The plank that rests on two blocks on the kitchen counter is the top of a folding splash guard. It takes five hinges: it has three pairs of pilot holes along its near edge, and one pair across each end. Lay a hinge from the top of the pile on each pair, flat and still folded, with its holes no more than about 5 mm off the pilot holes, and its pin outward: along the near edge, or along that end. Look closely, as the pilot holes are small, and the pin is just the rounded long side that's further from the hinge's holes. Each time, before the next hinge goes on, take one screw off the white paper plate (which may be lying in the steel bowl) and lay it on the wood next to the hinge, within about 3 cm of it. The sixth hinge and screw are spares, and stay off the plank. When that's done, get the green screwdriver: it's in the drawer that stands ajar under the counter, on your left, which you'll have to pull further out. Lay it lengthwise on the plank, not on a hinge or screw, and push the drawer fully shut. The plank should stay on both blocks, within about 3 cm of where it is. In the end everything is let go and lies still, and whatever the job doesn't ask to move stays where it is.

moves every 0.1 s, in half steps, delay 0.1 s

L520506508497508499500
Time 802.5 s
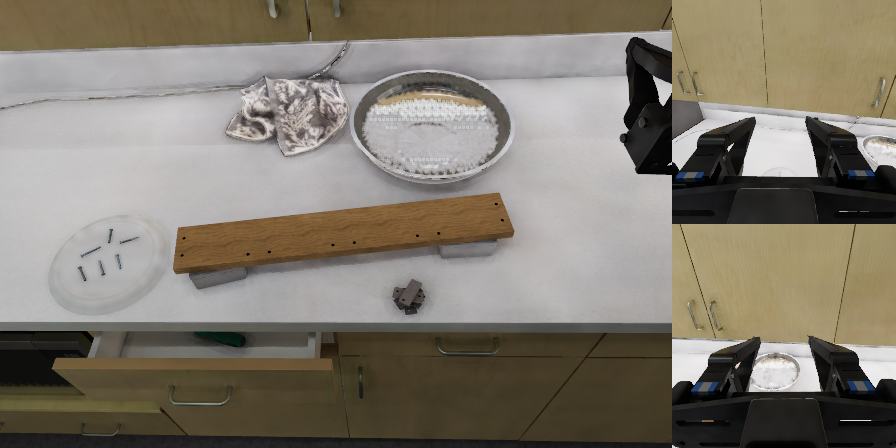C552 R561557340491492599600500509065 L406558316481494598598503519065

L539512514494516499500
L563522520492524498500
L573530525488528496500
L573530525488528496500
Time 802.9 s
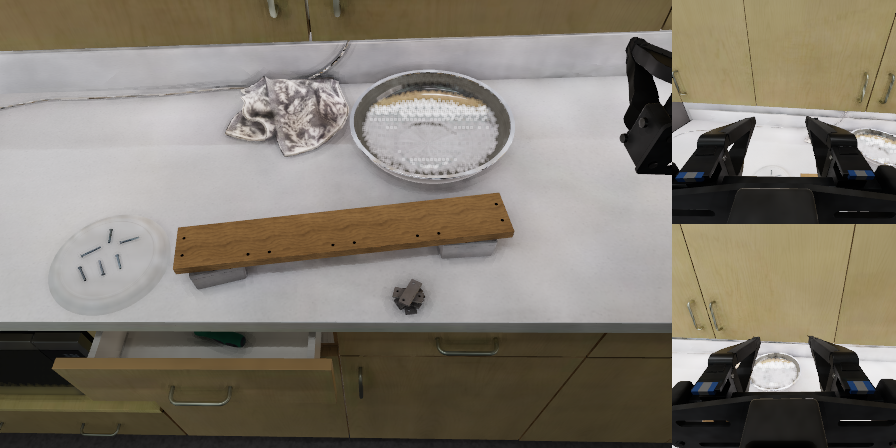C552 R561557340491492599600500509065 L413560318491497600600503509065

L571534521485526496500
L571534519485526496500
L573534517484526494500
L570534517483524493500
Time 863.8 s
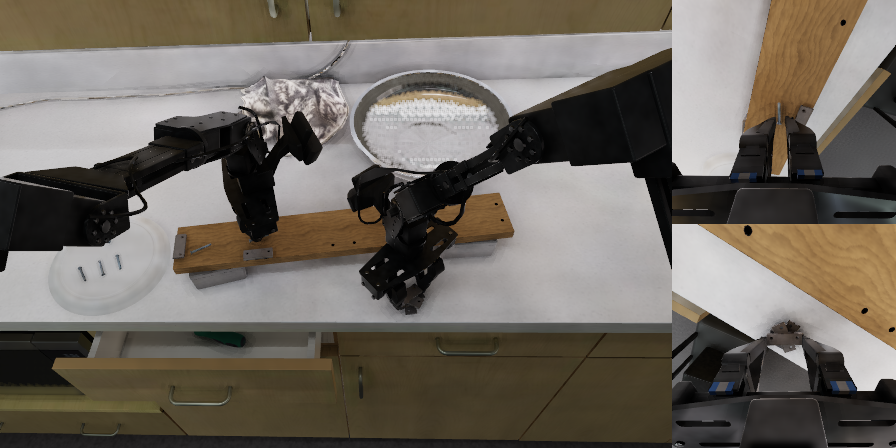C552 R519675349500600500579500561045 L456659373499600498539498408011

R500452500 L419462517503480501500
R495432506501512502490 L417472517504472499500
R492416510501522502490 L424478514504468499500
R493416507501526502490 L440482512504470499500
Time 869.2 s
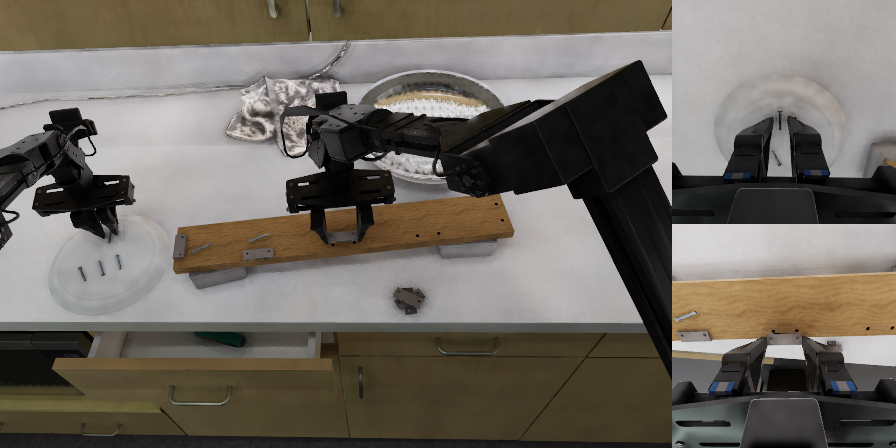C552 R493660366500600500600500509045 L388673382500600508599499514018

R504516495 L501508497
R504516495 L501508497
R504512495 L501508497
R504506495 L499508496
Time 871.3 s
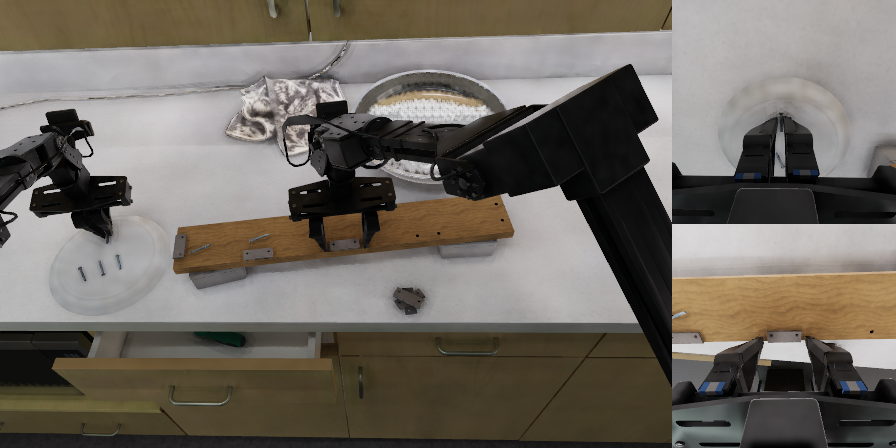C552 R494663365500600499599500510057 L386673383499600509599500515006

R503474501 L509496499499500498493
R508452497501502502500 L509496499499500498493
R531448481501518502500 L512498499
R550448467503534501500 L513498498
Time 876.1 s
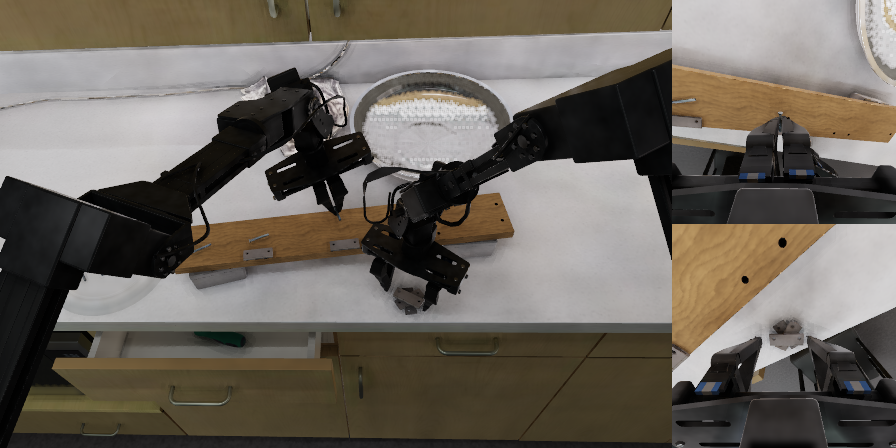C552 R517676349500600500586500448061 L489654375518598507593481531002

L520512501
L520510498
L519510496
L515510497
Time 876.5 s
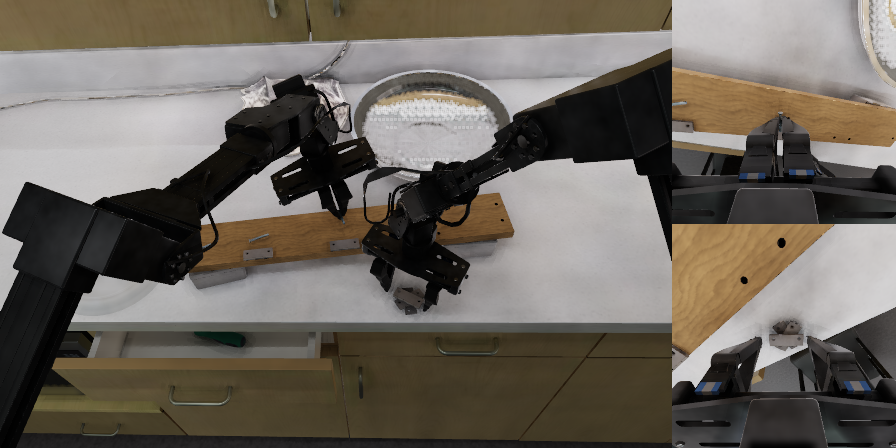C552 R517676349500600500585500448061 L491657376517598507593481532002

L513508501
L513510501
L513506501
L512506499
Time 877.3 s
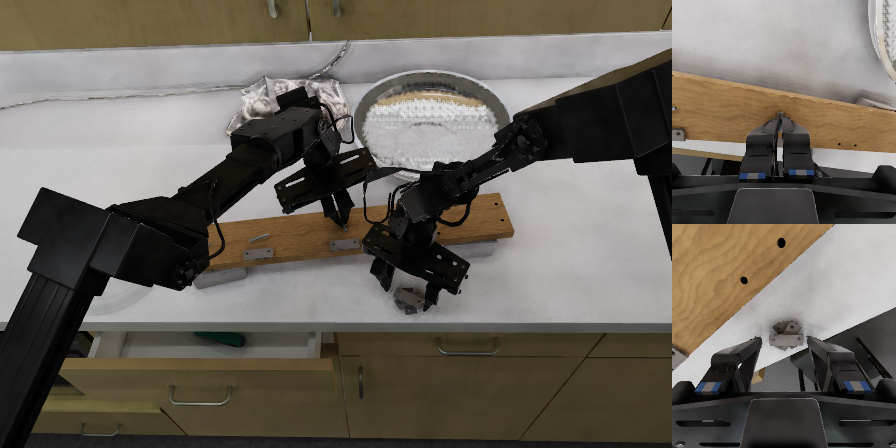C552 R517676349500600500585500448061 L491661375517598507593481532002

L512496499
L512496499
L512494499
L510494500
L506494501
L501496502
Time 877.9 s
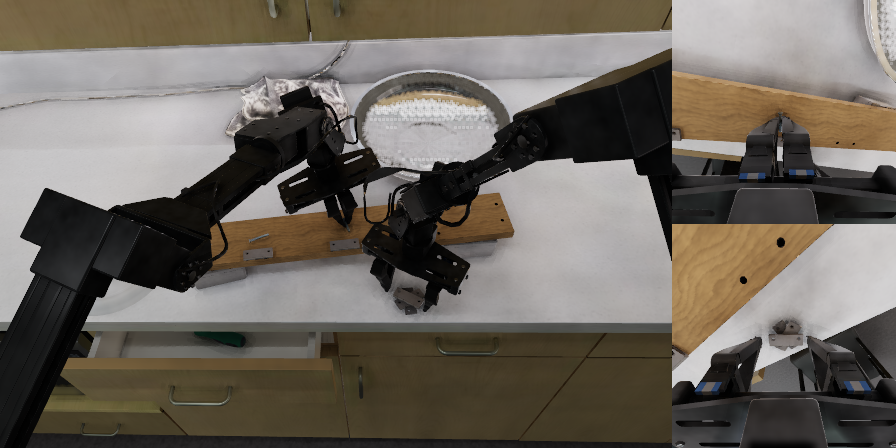C552 R517676349500600500585500448061 L493661375517598508593481531002

hold
hold
hold
R500500500500502500473 L500500500499500498514
R500500500500500500473 L500500500499500498505
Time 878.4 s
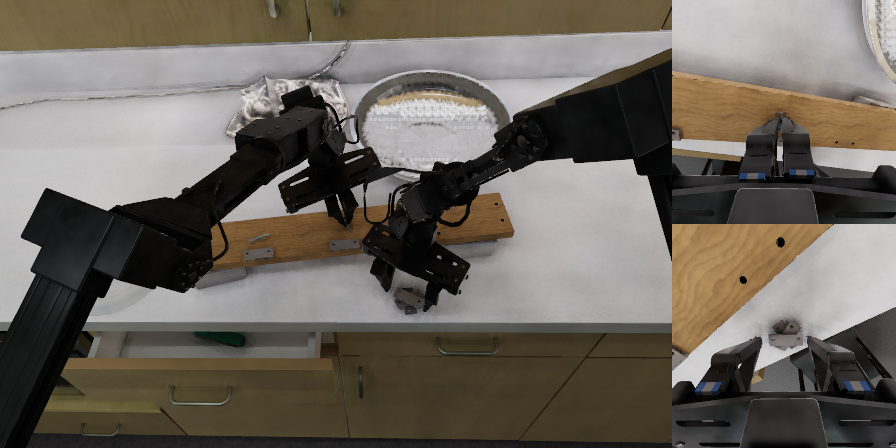C552 R517676349500600500585500448056 L493661375517598508593481531004

R500500500500500500485
R500500500500500500490
R500500500500500500490
R500500500500500500490
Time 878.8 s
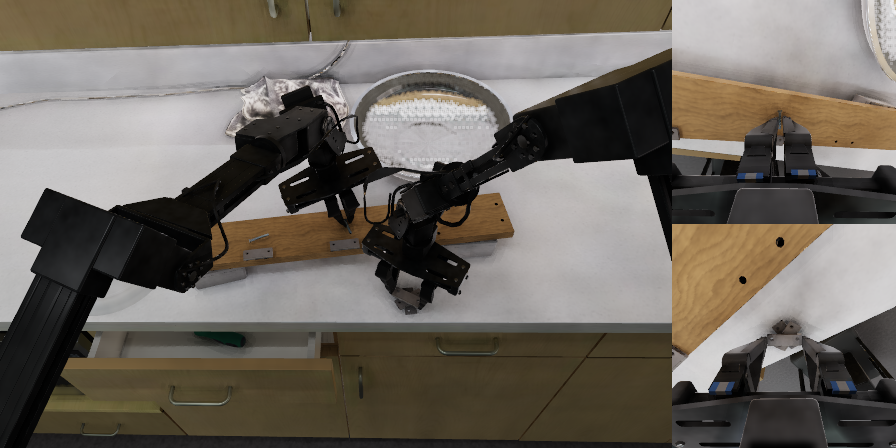C552 R517676349500600500585500448046 L493660375518598508593481531004

hold
L498500501500500500507
L499500498500500500507
L496476501500500500505
L492454498
R501486502 L463450496
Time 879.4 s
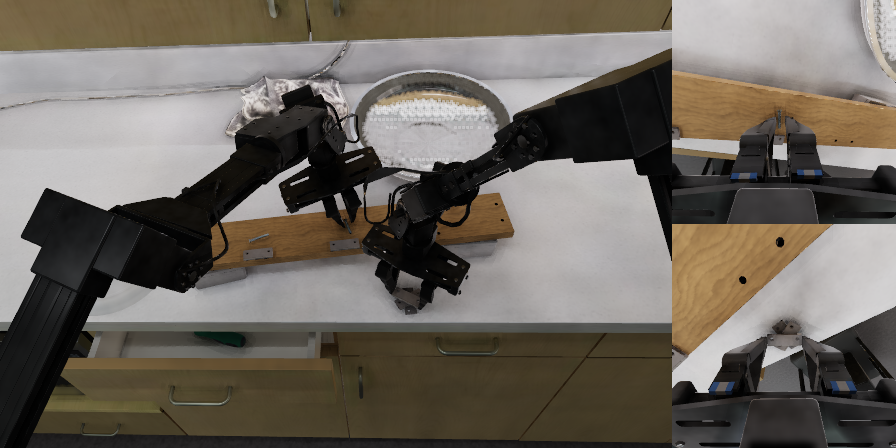C552 R517676349500600500585500448046 L493660375518598507593481530011

R501472502 L437452500504498502500
R500458500 L413462502505496504500
R496460508 L436472506506496501500
R495452511504490502490 L435480504507496503500
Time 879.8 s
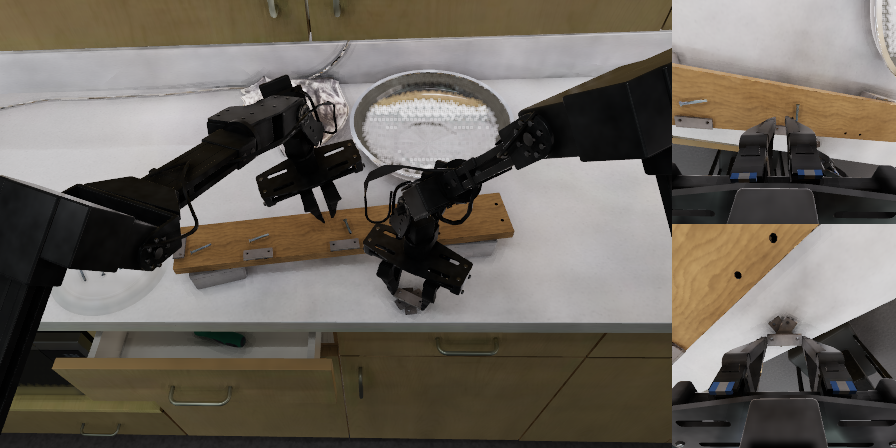C552 R518674348501600498585498448046 L484655374517598507594482530011

R495442511504482502490 L430486497506496505500
R495430511504478502490 L420486497507494507500
R495444511504484502490 L435486501506494505500
R496450512504482502490 L430486500506496505505
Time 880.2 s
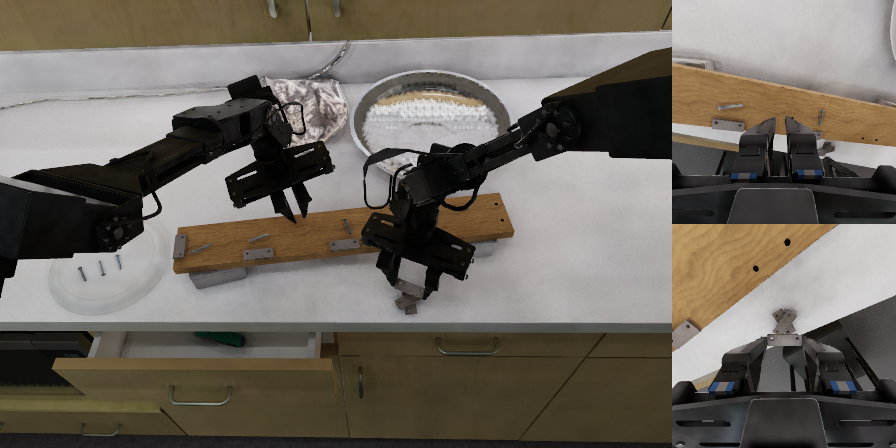C552 R518666348501600498590498456046 L473654373514599510593484532011

R500448514504478502490 L427488497506496505505
R501442519504474502490 L416488495507496507500
R500454517504482502490 L434488500506496505500
R502458528504482502490 L433488498506496505500
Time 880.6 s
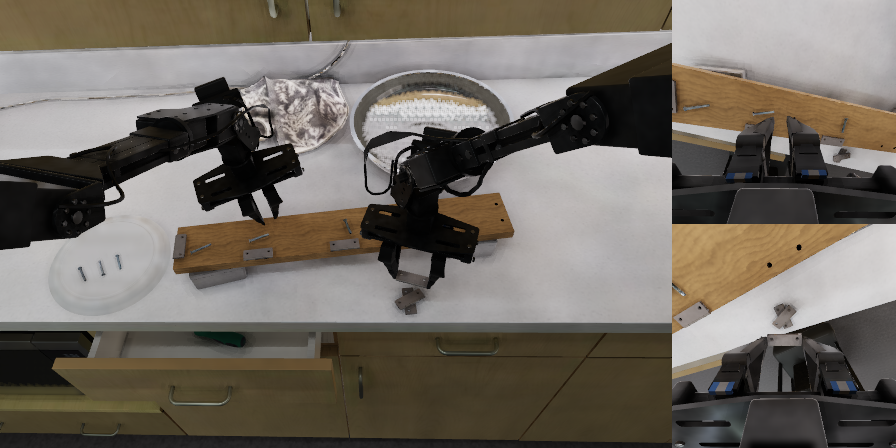C552 R518661348501600498594499467046 L462654373510599513593486533016

R503458539505478504490 L426492495506496508500
R504452548507474503490 L415490493507494510500
R500458542507484503490 L433492495505494507500
R500464546508484504490 L432492496506496505505
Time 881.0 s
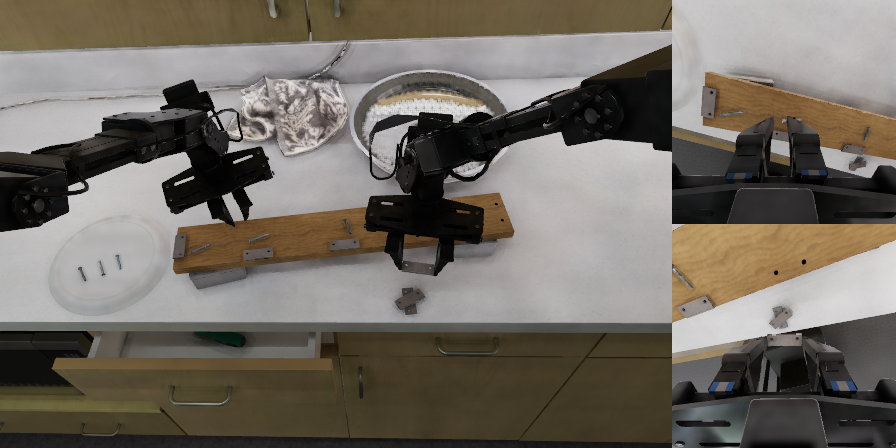C552 R521657351501600497598498481046 L449653372505599516593489535016

R504470551508478504490 L425494494507498507505
R508472560508474504490 L415490493507496507500
R506480547504484502490 L433492495505496507500
R508488546504484502490 L431492495505494507500
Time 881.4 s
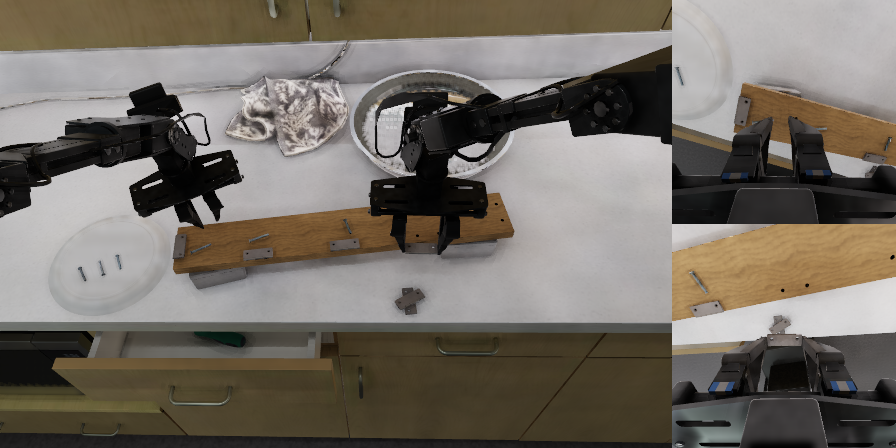C552 R522653357500600499600500494046 L437653372502598519593491537020

R509492548503480501490 L427494493507496507500
R510494554503478501490 L417494492507496507500
R508492543504486502490 L432494494505496507500
R507496539504492502490 L431494492505496507505
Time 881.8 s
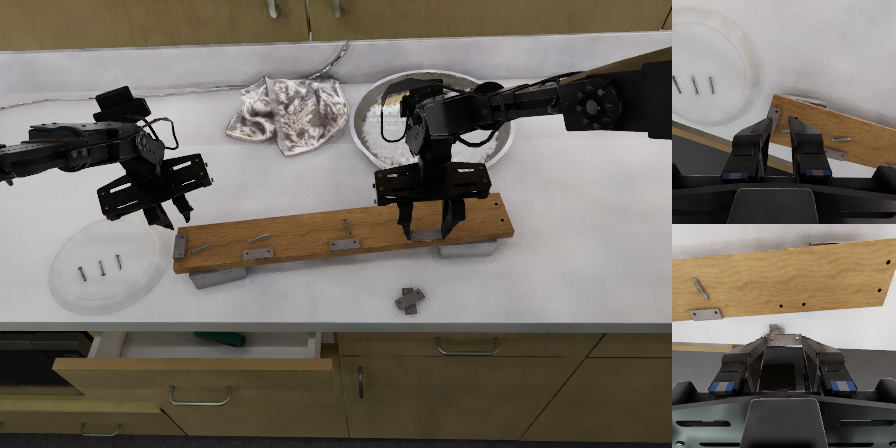C552 R525653363500600498600500506046 L426653371498597522592493538020

R506498537504494502490 L428496491507496507505
R507502541504494502490 L418494491507496507500
R502498535 L434494492505494507500
R501498526 L432498489505494507500
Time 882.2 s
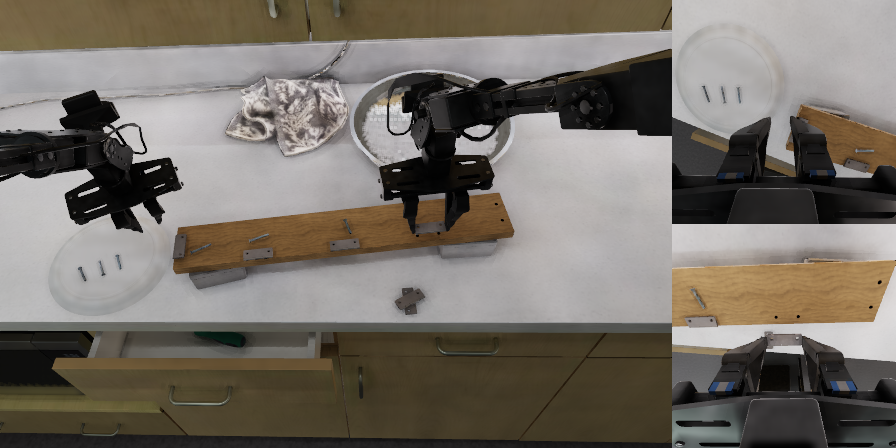C552 R526654367500600498600500510046 L416653370494597525592495539024

R496500519 L427500490505496507500
R495502518 L417502489507496507500
R495500518 L433500491505496504500
R495496518 L454526490503496505500
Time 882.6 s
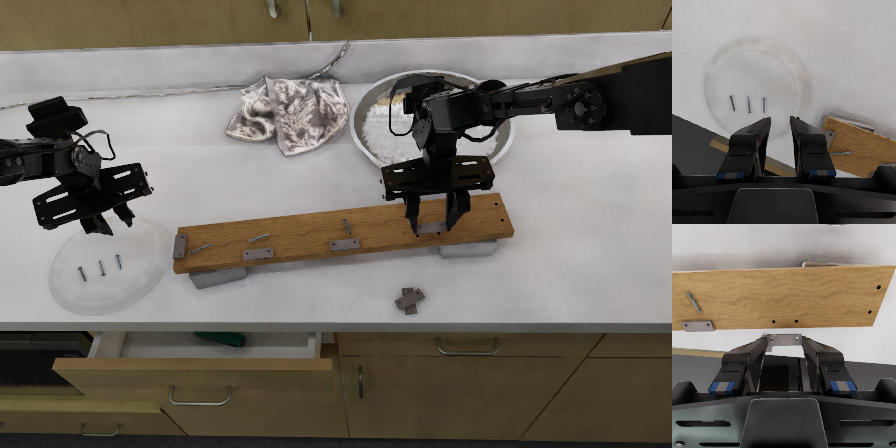C552 R527656368500600498599500510045 L402653369489595528591498542024

R495492518 L474546494
R495492518 L482562491502498503500
R495490518 L483564485
R495490518 L485546486
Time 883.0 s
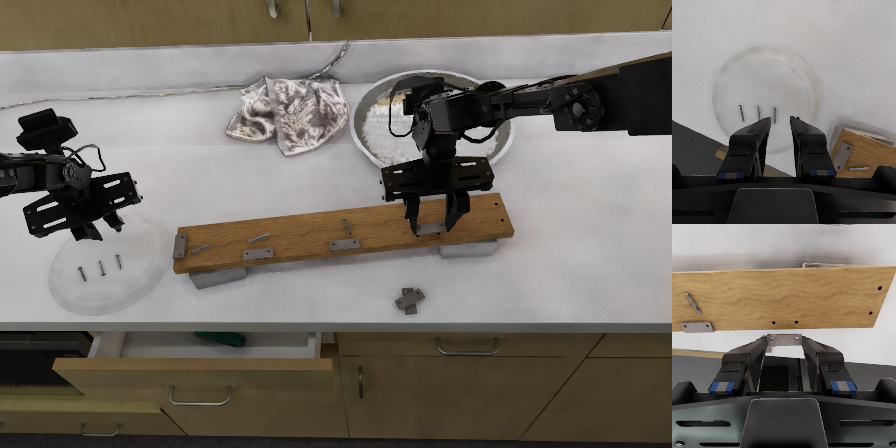C552 R527656368500600498599500510046 L397658370487594531591499542024

R496494512 L490540485
R500496507 L495540486
R498496504 L496540488
L496534491
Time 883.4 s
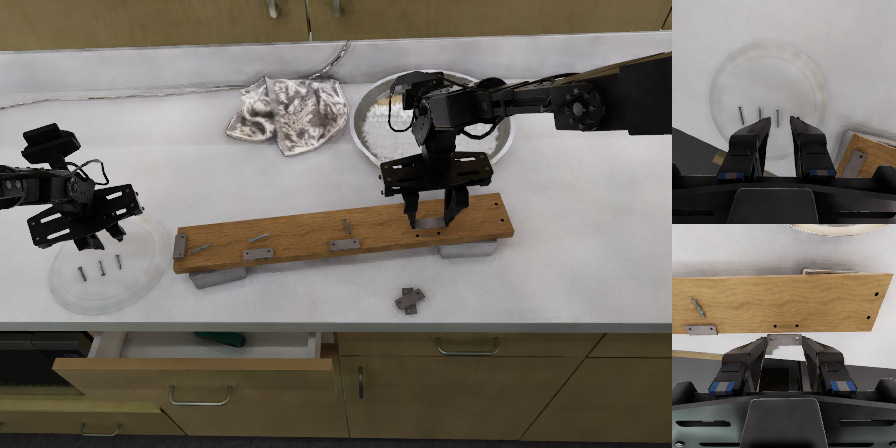C552 R527656370500600500599500510046 L396664370487594531591499542024

L494530492
L495526493
L494524495
L494524495
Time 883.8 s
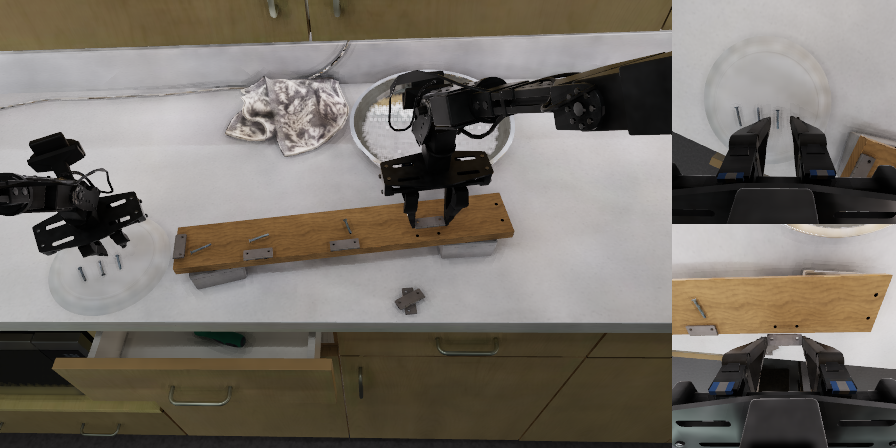C552 R527656370499600500599501510046 L396667369487594531591499542024

L495526493
L495518493
L495514493
L495512493
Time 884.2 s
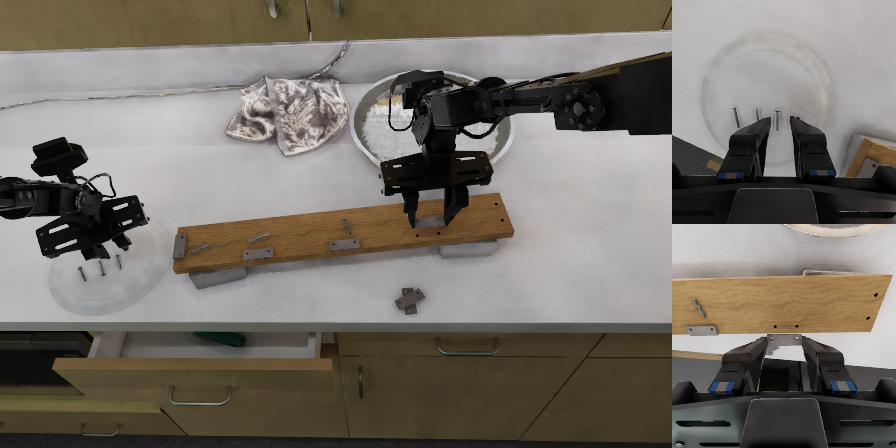C552 R527656370499600500599501510046 L396669369487594531591499542024

L495512493
L494512492
L495510493
L495510493
L498506494
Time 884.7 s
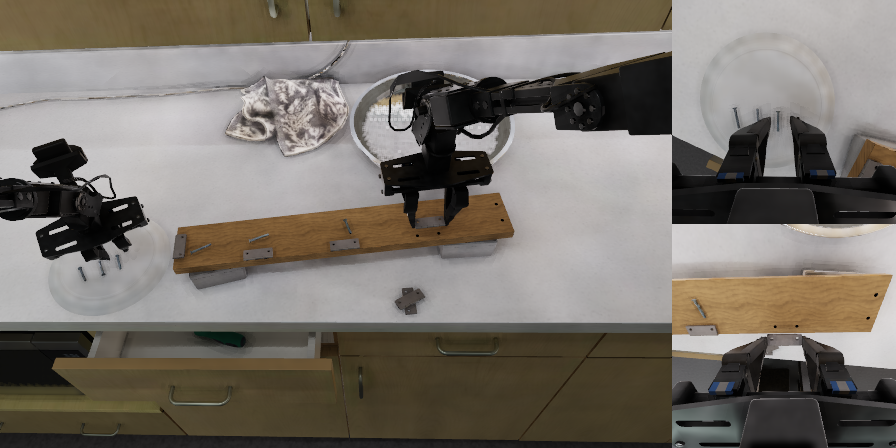C552 R527656370499600500599501510046 L396670369487594531590499543024

L499502496
L501502497
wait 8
R502510499 L500506500500500500493
R503520498 L501514497500500500493
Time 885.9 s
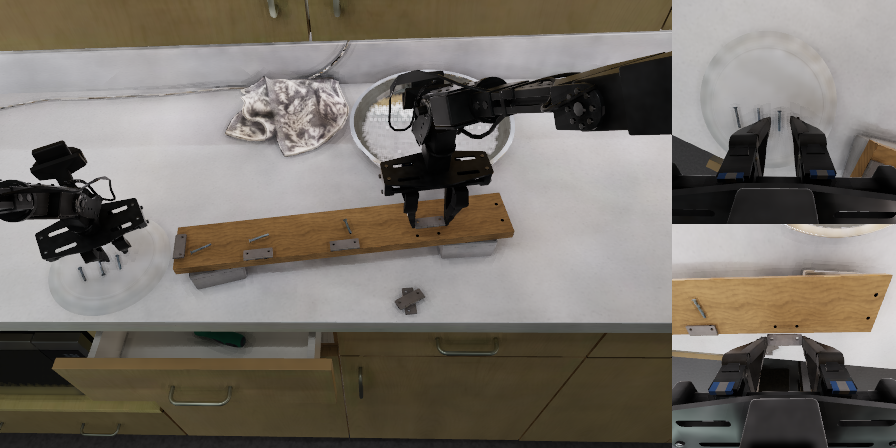C552 R527656370499600500599501510046 L396670369487594530590499543023

R505520497 L500510500500500500495
R504524492 L499508503
R504526492 L499508503
R508526490 L499508506
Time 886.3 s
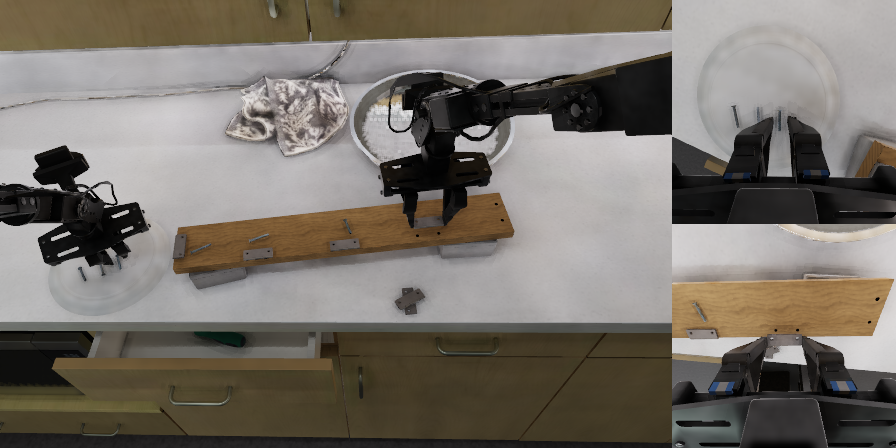C552 R526657371499600502599501511046 L396672368487595530590499543018

R506526491 L499506506
R506528491 L498506508
R505524489 L498506508
R506522491 L498506508
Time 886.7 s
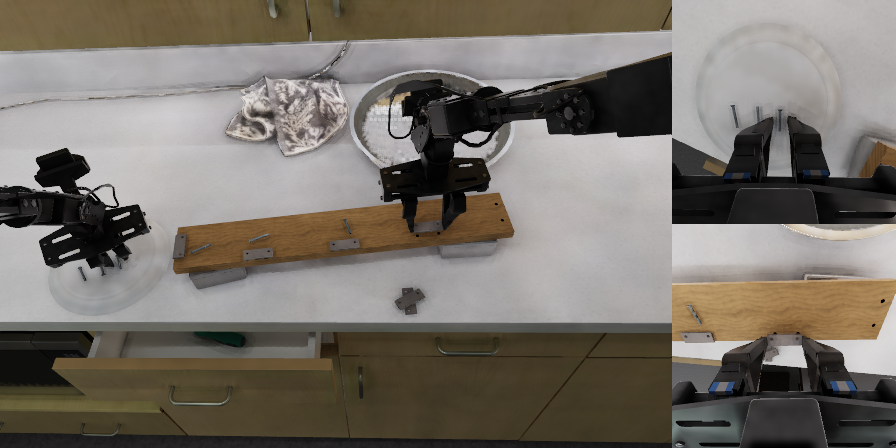C552 R526660371499600502599501511046 L396673368487595530590499543018

R506522491 L499508506
R504520492 L501506504
R504514492 L499508503
R504512492 L499508503
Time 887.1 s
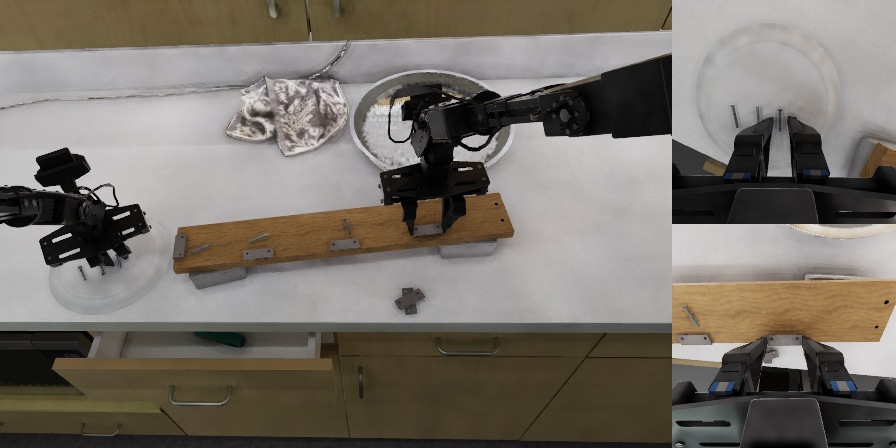C552 R527661371499600501599501511046 L396673368487594530590499543018

R504510492 L499506503
R504510492 L499506503
R505510494 L499506506
R504510492 L499506503
R504508495 L499506503
R504504495 L499506503
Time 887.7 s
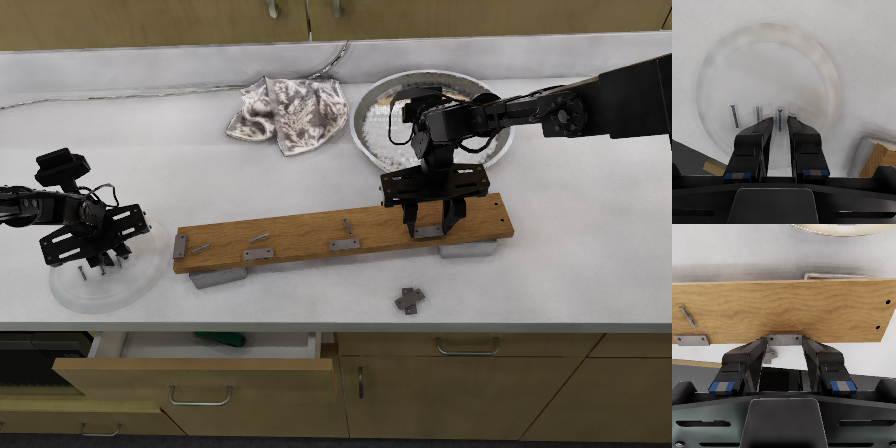C552 R527662370499600501599501511046 L396673368487594530590499543018

R502502496 L499506503
L499506503
L499506503
L499506503
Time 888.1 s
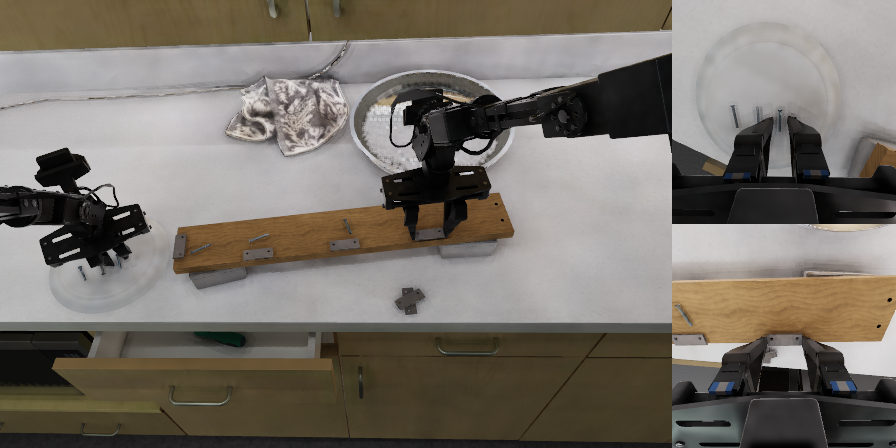C552 R527663370499600500599501510046 L396673368487594530590499543018

L499506503
R498500501500500500514 L499502503
R498500501500500500513 L499498503
R498498501500500500509 L499498503501500502491
L499500503501500502491
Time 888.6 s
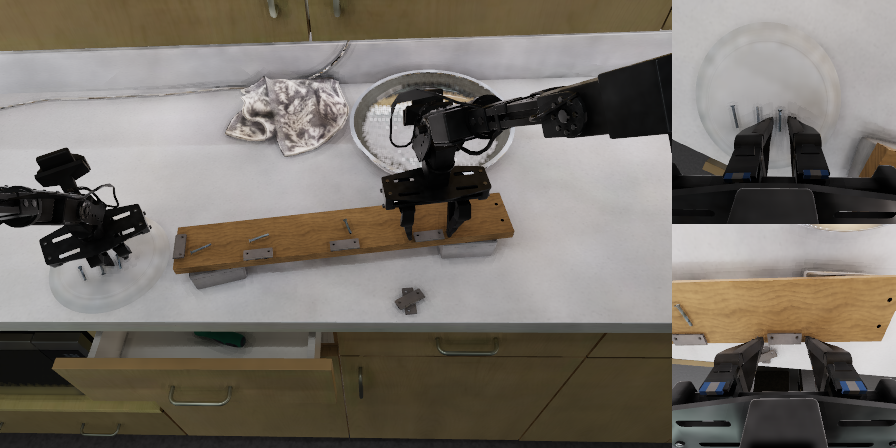C552 R527663370499600500599501510057 L396673368486594530590499544016

L502500503500500500494
L505500504
L505500504
L508500504
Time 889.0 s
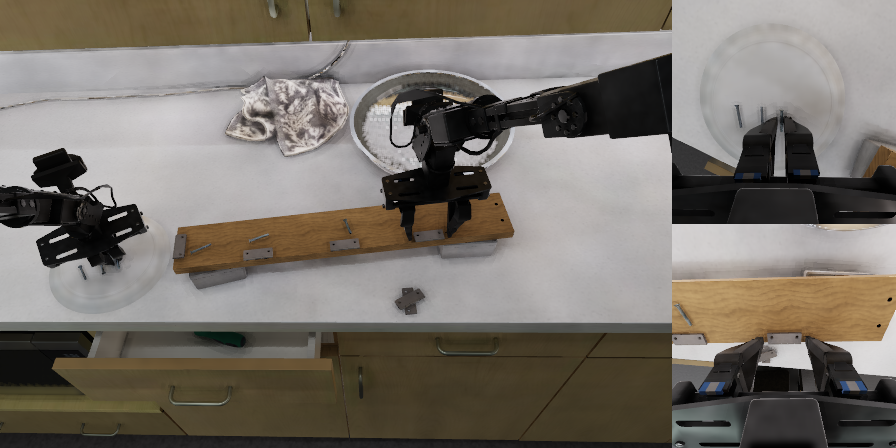C552 R527663370500600500599500510057 L395673368486594530589499545007

L506500505
L506500505
R503478501 L506500505502502499493
R506456501 L507500503503504501493
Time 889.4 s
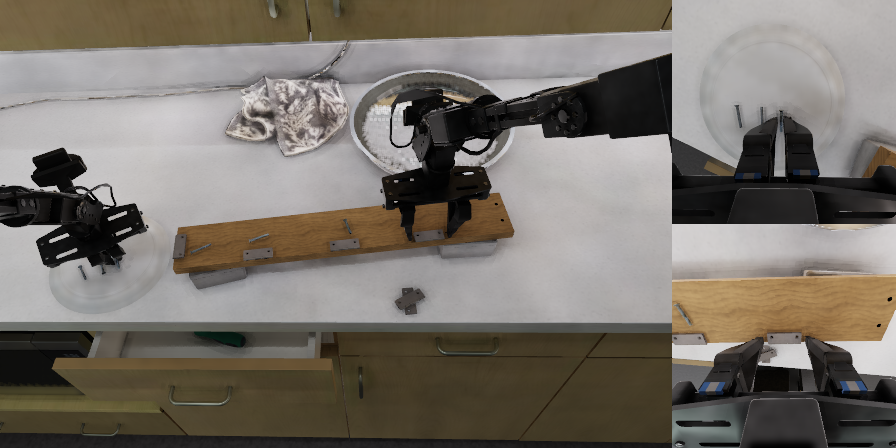C552 R527663369500600500599500510057 L395673368486594530589499545005

R531448496502490499500 L504502502
R556446490503480501500 L504502499
R567460485503478501500
R575472485503478501506 L503482498
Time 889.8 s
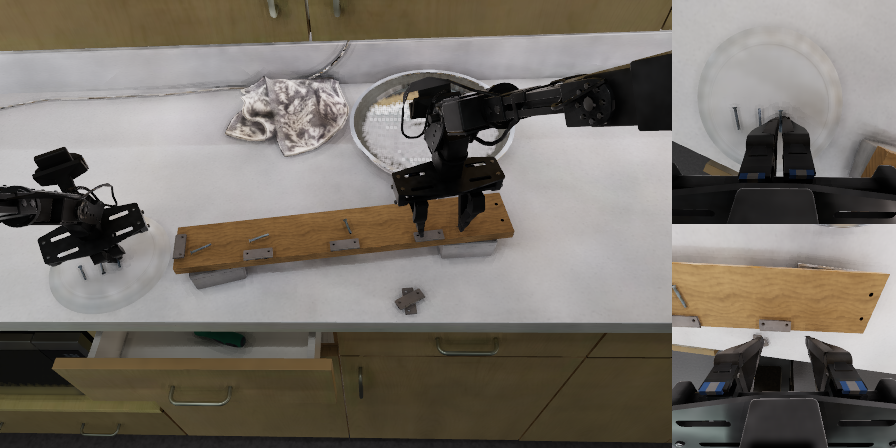C552 R533657368500600498598500519057 L395673369486594531590499544002

R576482479503474501506 L502464499
R571486480503474501500 L500452500
R570488481503476501500 L503426508
R567490480503478501500 L510408510503502501498
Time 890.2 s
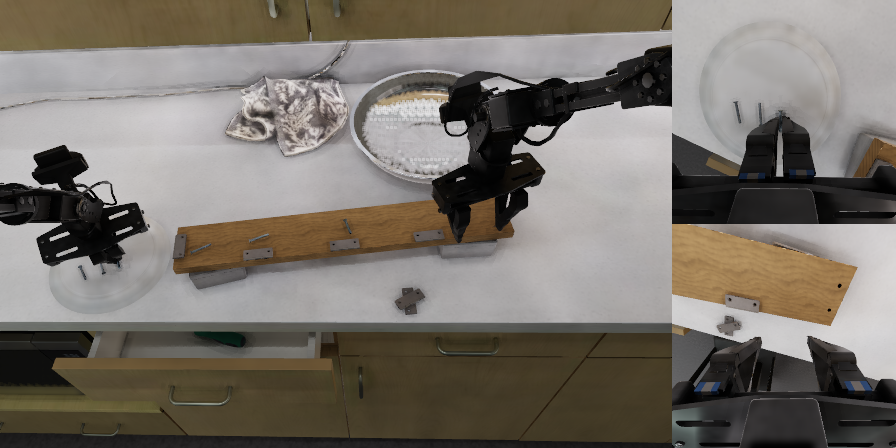C552 R546656365500600499594501535062 L396670367487595529590499543002

R567490480503478501500 L514396512503504501498
R544490486503486501500 L510424510
R534490489501494502500 L530442508503506498498
R528490488503496501500 L552452508503510498498
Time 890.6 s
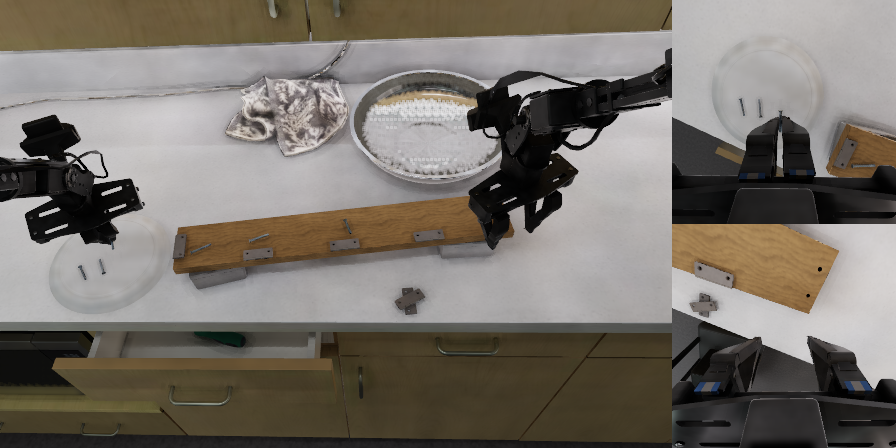C552 R556655362499600499589501545062 L399659368487595529591499541002

R531492488503496501500 L571448511503514498498
R525492490 L554456511503510498498
R517492493 L554468511503512498498
R513492494 L558476511505514497498
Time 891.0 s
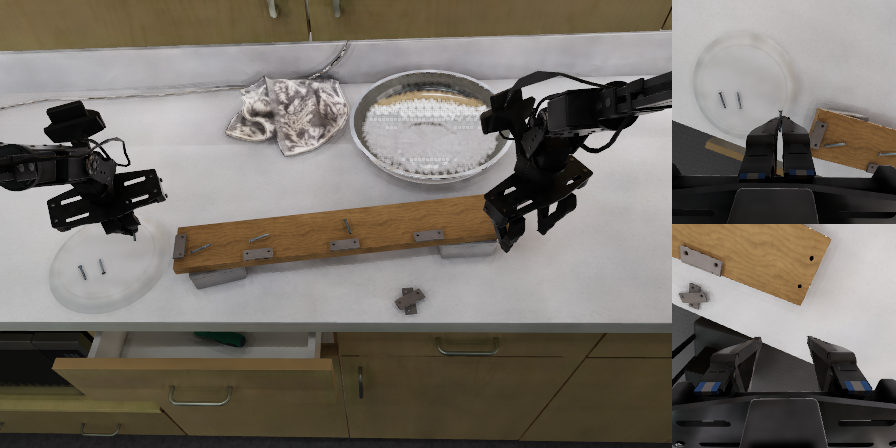C552 R561655361499600500588501547062 L410654369491595530594498534002

R513492494 L571478511505516497498
R511492495 L558476513506514498498
R507492495 L559478515506514498498
R502494496 L564480514505514497498
